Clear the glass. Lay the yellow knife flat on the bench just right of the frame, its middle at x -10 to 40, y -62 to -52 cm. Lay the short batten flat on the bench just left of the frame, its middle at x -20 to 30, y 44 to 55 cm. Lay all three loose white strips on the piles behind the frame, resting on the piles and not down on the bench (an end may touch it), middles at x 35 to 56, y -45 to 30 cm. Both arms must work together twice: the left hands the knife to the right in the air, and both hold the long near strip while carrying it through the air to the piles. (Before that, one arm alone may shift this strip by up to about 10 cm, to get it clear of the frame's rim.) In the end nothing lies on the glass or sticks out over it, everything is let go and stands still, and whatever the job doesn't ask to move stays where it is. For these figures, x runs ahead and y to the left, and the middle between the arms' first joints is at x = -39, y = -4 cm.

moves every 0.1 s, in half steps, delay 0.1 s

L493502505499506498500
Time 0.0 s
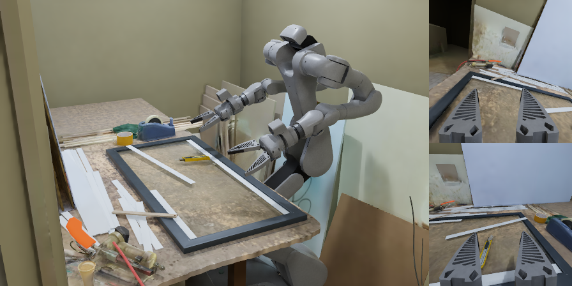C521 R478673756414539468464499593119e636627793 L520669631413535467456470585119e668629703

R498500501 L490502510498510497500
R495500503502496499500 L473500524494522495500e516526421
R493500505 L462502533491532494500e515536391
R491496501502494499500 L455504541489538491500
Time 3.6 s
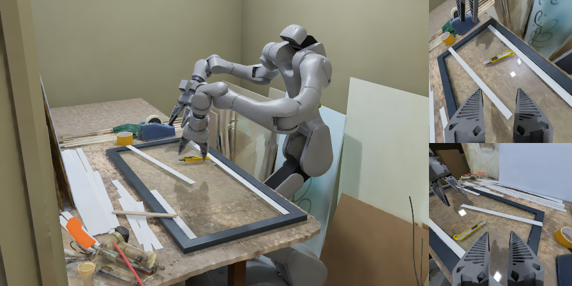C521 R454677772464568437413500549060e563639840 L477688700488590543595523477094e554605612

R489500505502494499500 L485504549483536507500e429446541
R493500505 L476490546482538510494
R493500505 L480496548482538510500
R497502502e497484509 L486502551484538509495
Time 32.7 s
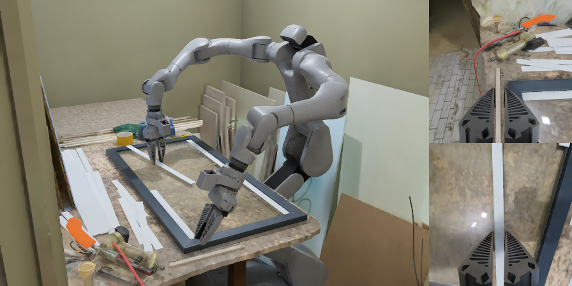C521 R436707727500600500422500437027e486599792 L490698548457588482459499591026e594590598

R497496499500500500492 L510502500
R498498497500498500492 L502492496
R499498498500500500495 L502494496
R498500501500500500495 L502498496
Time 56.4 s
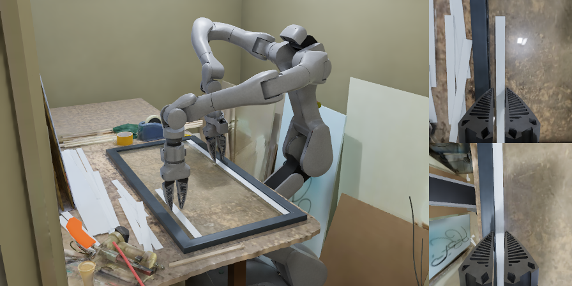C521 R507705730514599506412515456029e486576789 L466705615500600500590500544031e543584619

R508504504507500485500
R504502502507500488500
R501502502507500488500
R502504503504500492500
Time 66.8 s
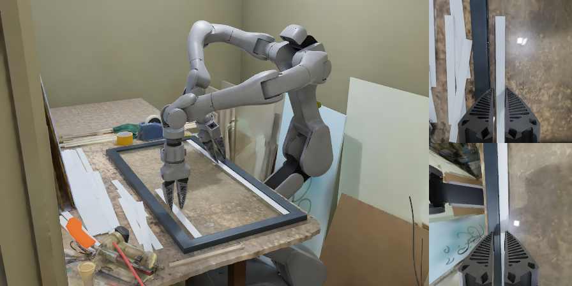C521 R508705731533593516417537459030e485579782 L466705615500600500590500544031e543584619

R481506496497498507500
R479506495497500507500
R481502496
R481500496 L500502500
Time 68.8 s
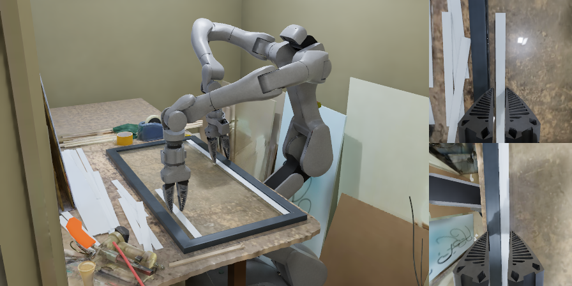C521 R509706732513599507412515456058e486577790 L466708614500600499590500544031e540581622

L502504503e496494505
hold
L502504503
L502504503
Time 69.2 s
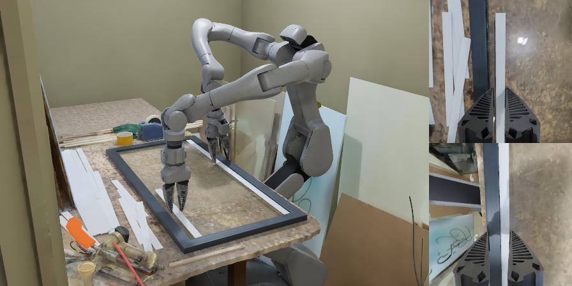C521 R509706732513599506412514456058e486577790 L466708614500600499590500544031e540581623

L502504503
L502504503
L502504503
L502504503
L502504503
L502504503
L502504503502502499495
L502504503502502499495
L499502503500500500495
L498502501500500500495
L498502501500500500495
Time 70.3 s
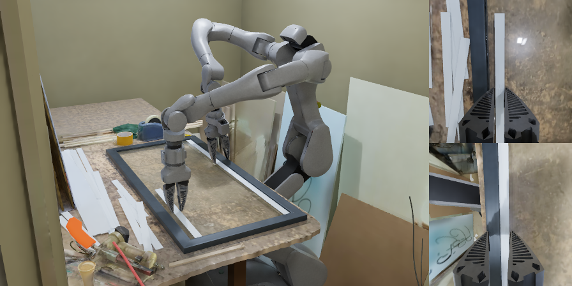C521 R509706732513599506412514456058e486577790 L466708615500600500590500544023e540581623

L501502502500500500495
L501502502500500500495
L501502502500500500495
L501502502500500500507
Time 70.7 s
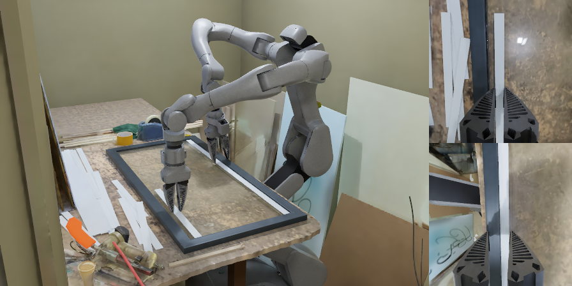C521 R509706732513599506412514456058e486577790 L466708615500600500590500544022e540581623

hold
hold
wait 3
L501494502
L501486502
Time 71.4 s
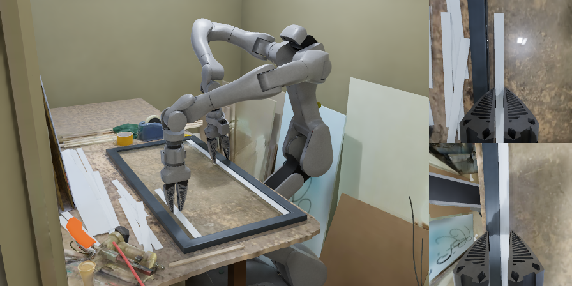C521 R509706732513599506412514456058e486577790 L466708615500600500590500543022e540580623

L494474502499500503500
L488464503499500506500
L470470509495500511500
L454480514491498516500
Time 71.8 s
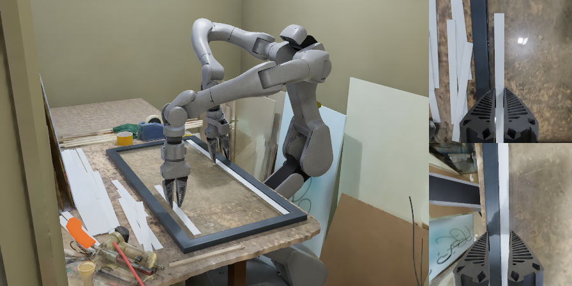C521 R509706732513599506412514456058e486577790 L463703616496600498590504543022e541578622

L448490519491498518500
L445494523491500518500
L445496523491500518500
L449500525491500518500
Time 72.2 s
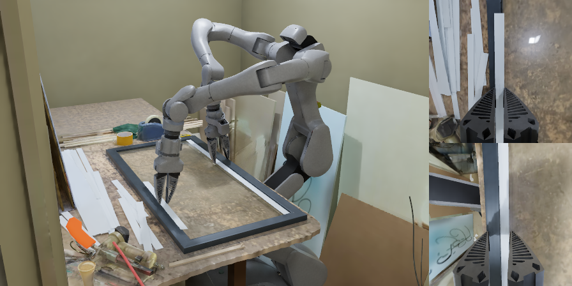C521 R509706732513599506412514456058e486577790 L450701620480598490588522542022e540578623

L449500525491500518500
Re501490497 L451500524492500517500
Re501490497 L449500525491500518500
L449502525491500518500
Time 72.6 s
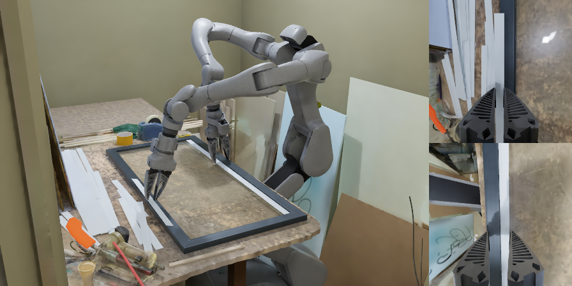C521 R509706732513599507412515455058e486577789 L438700624467593484584537540022e539580625

L450504527492500517500
R502498499 L451502524491500518500
L450502522491500518500
L450502522491500518500
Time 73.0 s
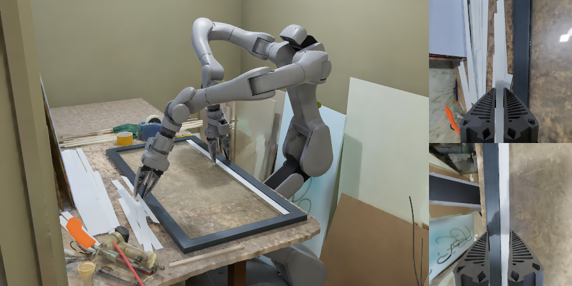C521 R509706732513599507412515455059e486577789 L429700628456587479579549538022e536584627

L446502520489500520500
R500500500 L448502519488500518500
L447502522490500517500
L447498522491500518500
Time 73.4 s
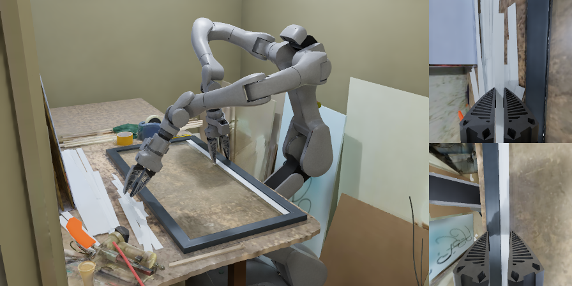C521 R509706732513599507412515455058e486577789 L416699632443577473570563534022e532592634

L447500522489500520500
L446502520489500520500
R502500499 L449504521491500518500
L449504521491500516500
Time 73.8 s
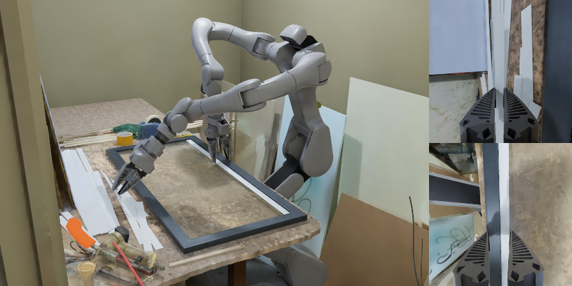C521 R509706732513599507412515455059e486577789 L405698635433567467560574529022e529598642

L453512513495500511500
L454518507497502507500
L460522498
L469526497
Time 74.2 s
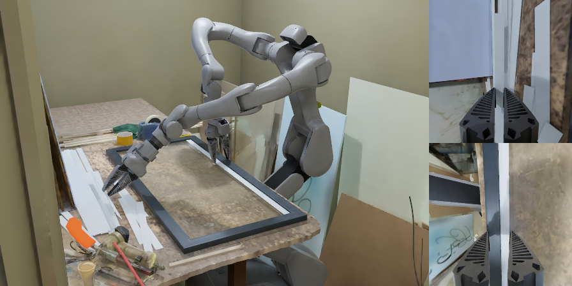C521 R509706732513599507412514455058e486577789 L396702635430563466557577528022e526603651

L480522499
L489520502
L495516503
L498512504
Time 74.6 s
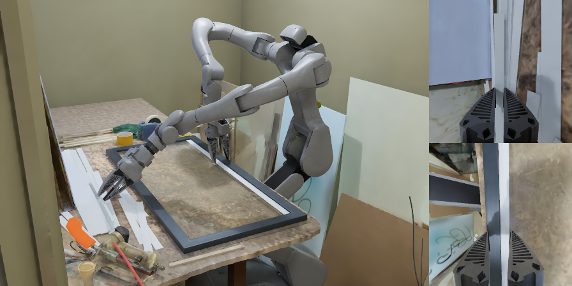C521 R509706732513599507412514455059e486577789 L394705635430563466557578528022e525606658

L499504503500500500514
L501502502500500500513
L500500500500500500508
hold
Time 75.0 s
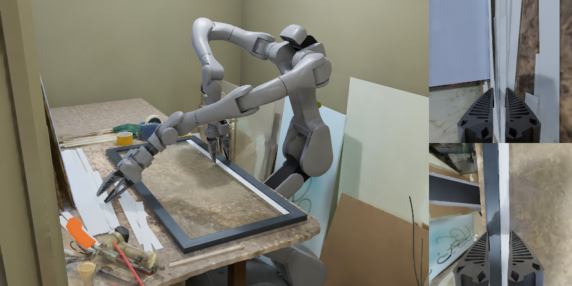C521 R509706732513599507412514455058e486577789 L394706636430563467557577528033e525607659

L499498496
hold
hold
R503500501
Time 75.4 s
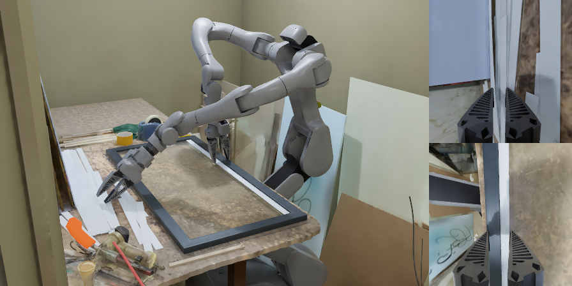C521 R509706732513599507412514455059e486577789 L394706635430563466557577528033e525606658

L503496501
L507490503
L514474500
L520462501
L526454499500498500506
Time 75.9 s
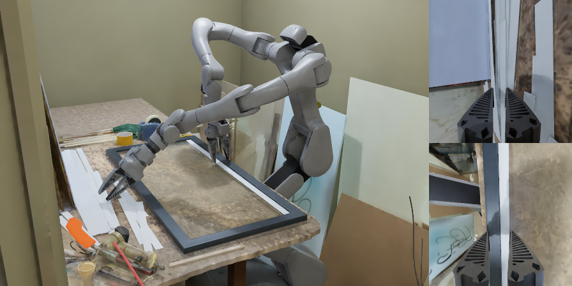C521 R509706732513599507412514456059e486577789 L397701638430563467557577527035e527604651

L526452499498498501506e514480442
L521460498e513488455
L521472498499500498506
L521478498499500498505
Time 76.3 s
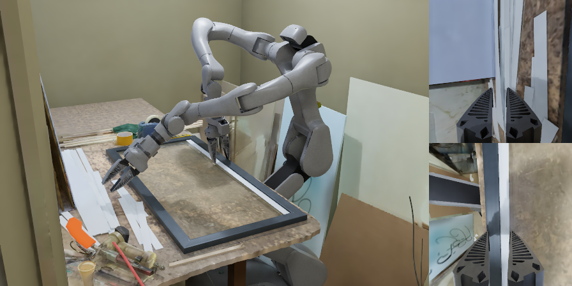C521 R509706732513599507412514456059e486577789 L401695639430563467557577527041e528601644

L512476497
L511482498
L509484499
L509486499
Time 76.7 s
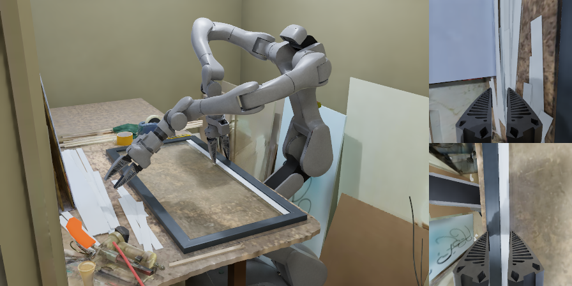C521 R509706732513599507412514456059e486577789 L403691639430563466557578526043e529599640

L508488497
L508490497
L507490500
L507492500
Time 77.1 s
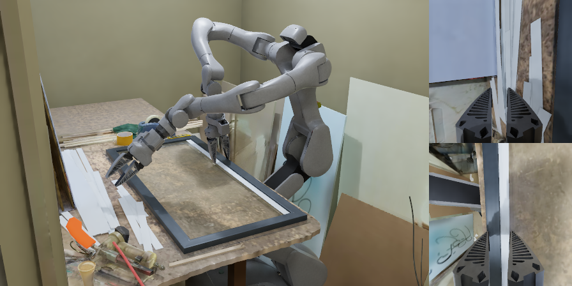C521 R509706732513599507412514456059e486577789 L404689639430563466557578526043e530598639

L505494497
L502498496
hold
hold
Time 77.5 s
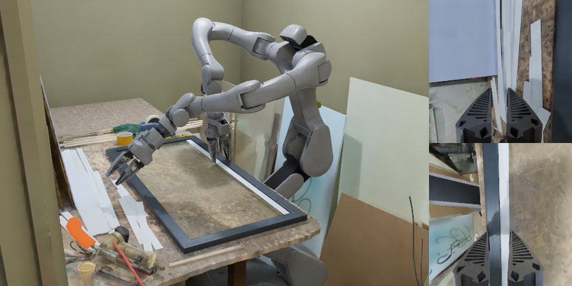C521 R509706732513599507412514456059e486577789 L404688639430563466557578526043e530597639

hold
hold
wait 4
R506498501
R507498503
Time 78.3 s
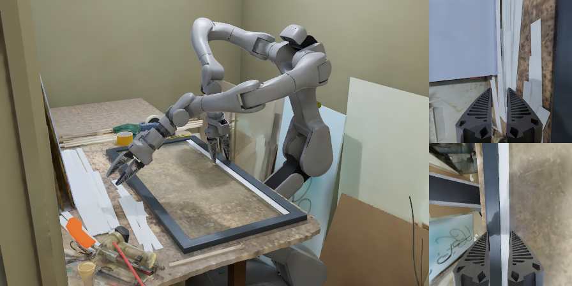C521 R509706732513599506411514456059e486577789 L405688639430563466557578527043e530597639

R509498503
R511498505
R513498505
R516498506
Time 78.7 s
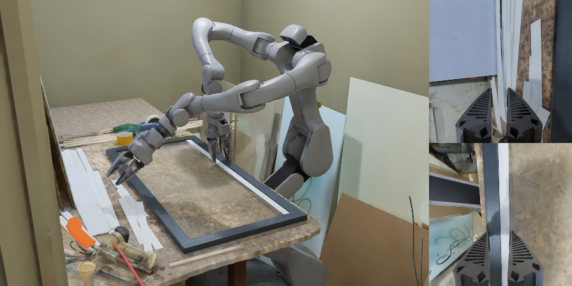C521 R509706732512599506411513456059e486577789 L405688639430563466557578527043e530597639

R517498508
R520498508
R513498505
R513498505
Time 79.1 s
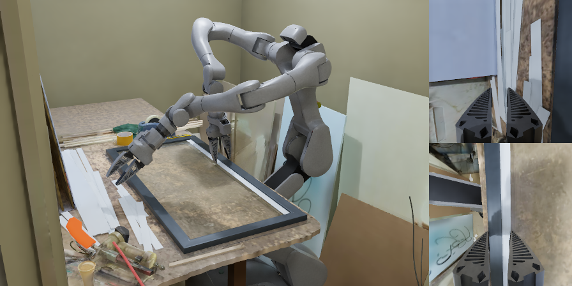C521 R510706732512599506411513456059e486577790 L405688639430563466557578527043e530597639

R513498505
R512498507
R512498507
R512498507
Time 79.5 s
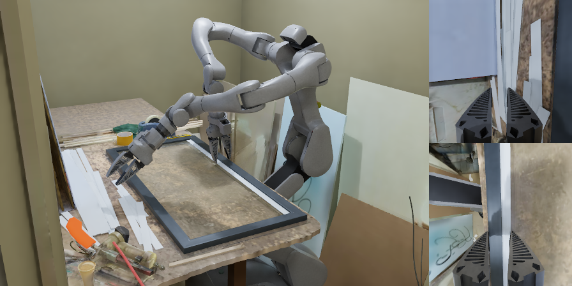C521 R510706732512599506411513456060e486577790 L405688639430563466557578527043e530597638

R511498505
R511498505
R511498505
R511498505
R511498505
R511498505
R511498505 L510500500503500498500
R511498505 L517500500504500495500
R511498505 L534502501503500491500
R511498505 L547502502505500487500
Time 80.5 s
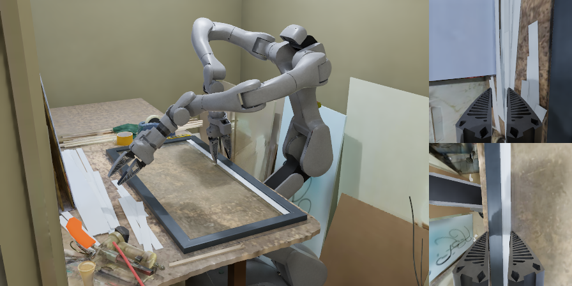C521 R510706732512599506411513456060e486577790 L409689640433567468561574529043e531595635

R511498505 L557502502507500485500
R511498505 L559500498507498485500
R511498505 L560502500509498484500
R511498505 L559502501509500484500
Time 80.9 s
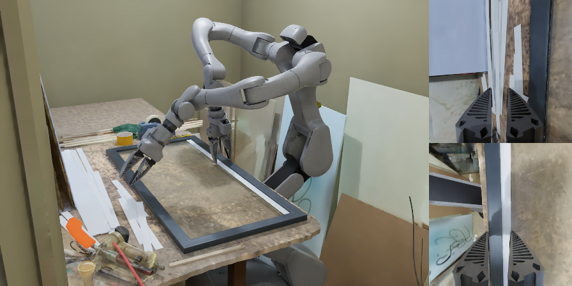C521 R510706732512599506411513456060e486577790 L421690641441576472568565533043e534590630

R511498505 L559500498507500485500
R511498505 L559500498507500485500
R511498505 L560502500506500484500e515462480
R511498505 L560502500506500484500e515460483
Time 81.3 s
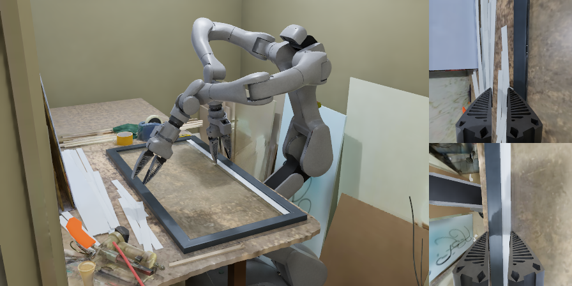C521 R510706732512599506411513456060e486577790 L433692642450583475575556536043e537586626

R511498505 L553492500507500485496
R511498505 L556494500507500485500
R511498505 L559500501507500485500
R511498505e502490499 L559502501509500484500
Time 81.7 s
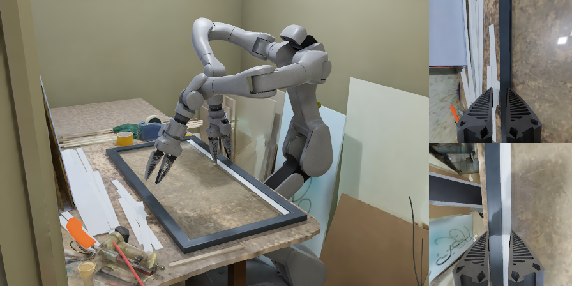C521 R510706732512599506411513456060e486576790 L444691643459589480580546538038e540580623

R511498505e502490499 L559502501509500484500
R511498505 L558500504509500484500
R511498505 L558500506509500484500e516464491
R511498505 L558500506507500485500e515462494
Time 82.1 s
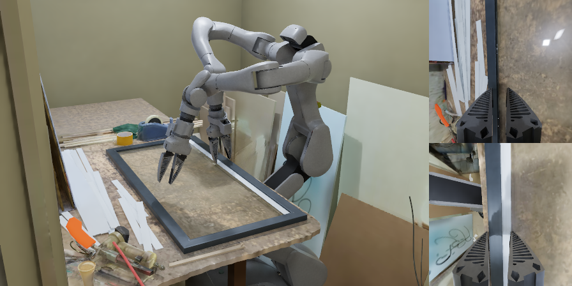C521 R510706732512599506411513455060e486576789 L459693643472595485585532542038e544574620

R511498505 L548492506507502488495
R511498505 L552496505508502487495
R511498505 L558500506510500486500
R511498505 L558500506509500484500
